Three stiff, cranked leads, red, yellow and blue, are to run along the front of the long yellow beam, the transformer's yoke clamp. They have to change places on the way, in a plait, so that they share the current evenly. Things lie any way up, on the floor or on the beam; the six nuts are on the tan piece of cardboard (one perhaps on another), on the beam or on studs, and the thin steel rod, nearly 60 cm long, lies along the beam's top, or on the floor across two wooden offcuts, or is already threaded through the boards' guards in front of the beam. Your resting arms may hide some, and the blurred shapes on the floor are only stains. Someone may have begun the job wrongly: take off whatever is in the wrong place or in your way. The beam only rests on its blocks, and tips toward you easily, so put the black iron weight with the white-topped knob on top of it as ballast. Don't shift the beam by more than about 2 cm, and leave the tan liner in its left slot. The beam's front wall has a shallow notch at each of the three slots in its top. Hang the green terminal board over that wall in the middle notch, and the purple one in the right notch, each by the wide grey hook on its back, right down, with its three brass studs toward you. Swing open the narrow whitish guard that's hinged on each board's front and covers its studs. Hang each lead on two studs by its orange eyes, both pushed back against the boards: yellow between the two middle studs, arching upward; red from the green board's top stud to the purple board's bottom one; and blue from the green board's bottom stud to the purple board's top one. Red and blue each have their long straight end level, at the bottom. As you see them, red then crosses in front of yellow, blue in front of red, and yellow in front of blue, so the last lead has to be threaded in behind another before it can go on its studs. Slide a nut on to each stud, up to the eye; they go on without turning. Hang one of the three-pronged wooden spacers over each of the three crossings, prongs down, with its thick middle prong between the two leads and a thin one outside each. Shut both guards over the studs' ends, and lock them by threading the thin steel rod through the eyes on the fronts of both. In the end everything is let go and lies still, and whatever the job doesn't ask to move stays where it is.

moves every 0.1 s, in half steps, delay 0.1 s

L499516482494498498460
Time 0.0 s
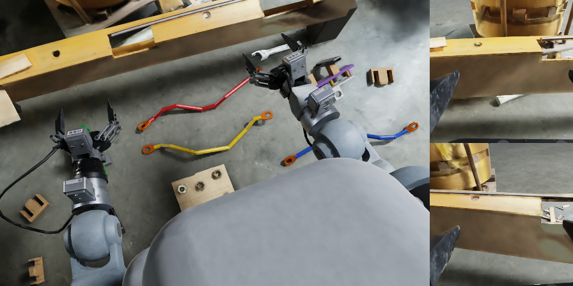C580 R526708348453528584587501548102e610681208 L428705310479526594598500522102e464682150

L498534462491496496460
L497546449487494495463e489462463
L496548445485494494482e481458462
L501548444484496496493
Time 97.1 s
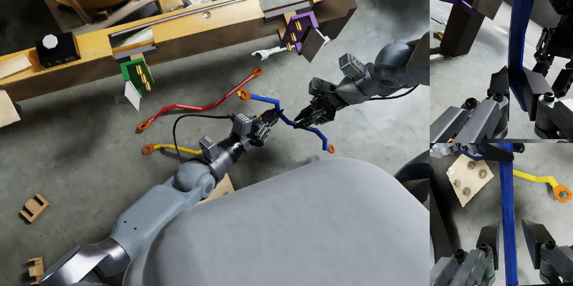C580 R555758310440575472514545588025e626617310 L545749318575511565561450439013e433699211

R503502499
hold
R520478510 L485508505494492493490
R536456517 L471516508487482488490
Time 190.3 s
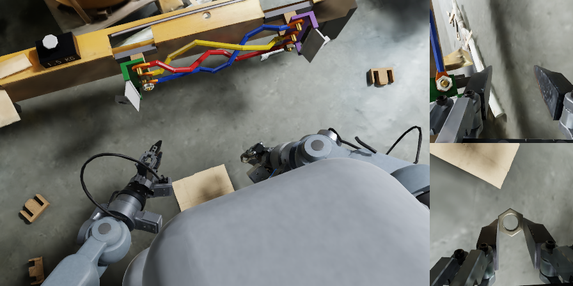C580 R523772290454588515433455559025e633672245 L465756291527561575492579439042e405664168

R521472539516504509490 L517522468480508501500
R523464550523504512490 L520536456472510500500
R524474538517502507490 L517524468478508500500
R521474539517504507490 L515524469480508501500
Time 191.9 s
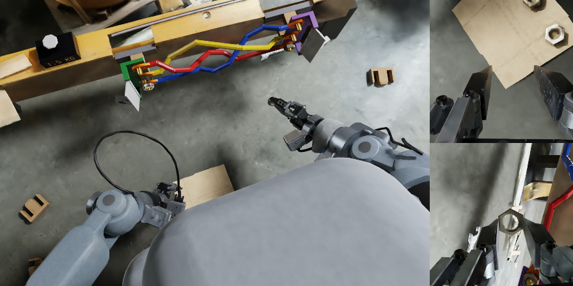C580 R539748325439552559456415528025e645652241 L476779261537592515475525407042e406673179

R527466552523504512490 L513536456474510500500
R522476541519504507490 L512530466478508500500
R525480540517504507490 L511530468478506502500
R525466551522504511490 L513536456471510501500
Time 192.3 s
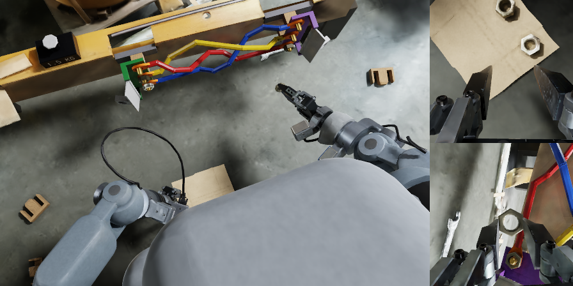C580 R543743333437540567462409518025e644653240 L478785254537593499470511405042e408678184

R523474544519504507490 L513530467478508500500
R522476541517504507490 L500516489493502501500
R520472542518504509490 L497506497
R521474543519504507490
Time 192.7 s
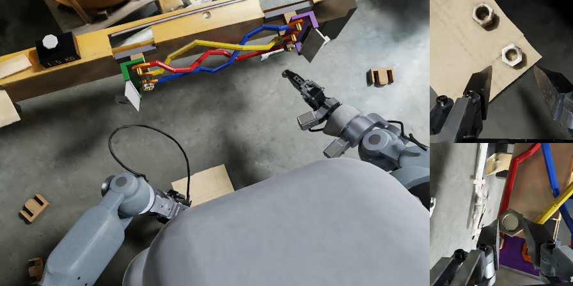C580 R547737341437526573468405507025e643656239 L480789249536592487467500406042e411682188

R514486525509502504490
R511488522507502503490
R510484523509502504490
R510486523509502504490
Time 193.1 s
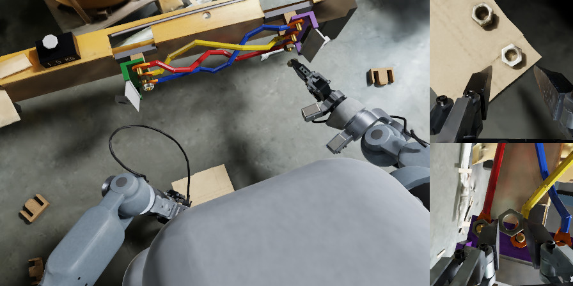C580 R550734346437518576472404500025e642659239 L480789249536592487467500406042e411682188

R510488519507502503490
R509490516507502503490
R507490516507500503490
R505490515505500504490
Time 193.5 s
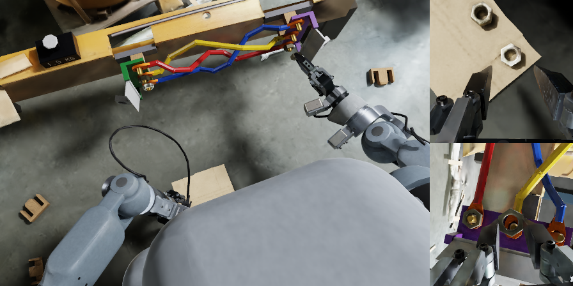C580 R552731349438513577474404495025e640661238 L480789249536592487467500406042e411682188

R506490513505502504490
R504492510
R503496508
R502496505
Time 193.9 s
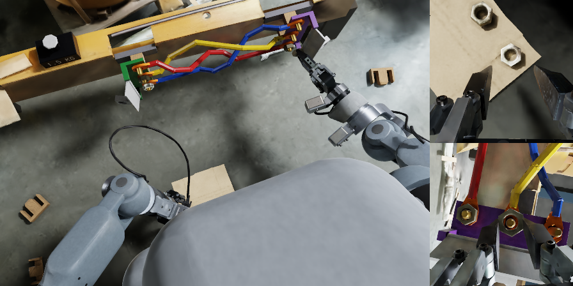C580 R552730351438510578476403493025e640662239 L480789249536592487467500406042e411682188

R503496503
R501498503
hold
hold
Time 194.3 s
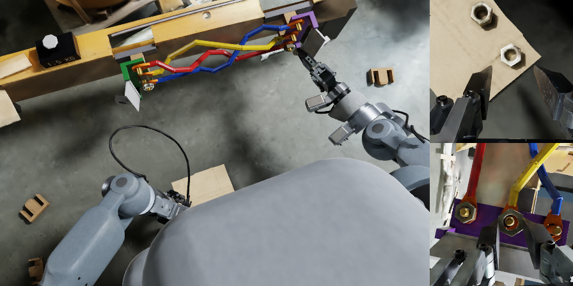C580 R553730352438509578476403493025e640662239 L480789249536592487467500406042e411682188

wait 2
R497498514503498499490
R492500525
R491500527
R492504520
R493504519
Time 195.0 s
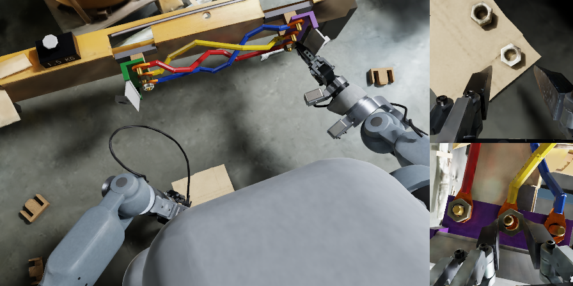C580 R552729356437508578476403491025e639664241 L480789249536592487467500406042e411682188

R493504517
R495502513
R495502513
R495502513
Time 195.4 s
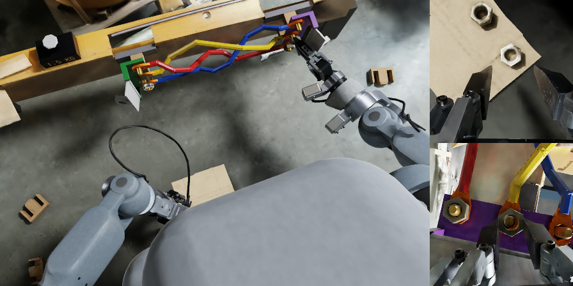C580 R551730359437509577476403491025e638666242 L480789249536592487467500406042e411682188

R495502513
R496502511
R497502507
R500500506
